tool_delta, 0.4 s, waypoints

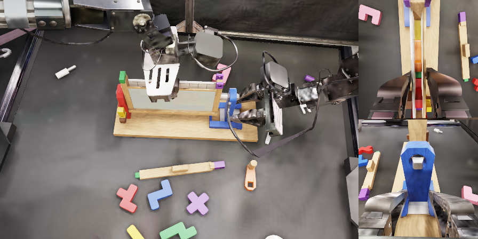R 117 652 331, -87 49 5, 6 1 100, 34. L -21 566 338, 16 99 -2, -6 -1 -100, 19. Camera 699, -1 90 43, 100 1 0

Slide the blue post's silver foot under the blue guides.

R505499509500500500495 L500500500500500500481
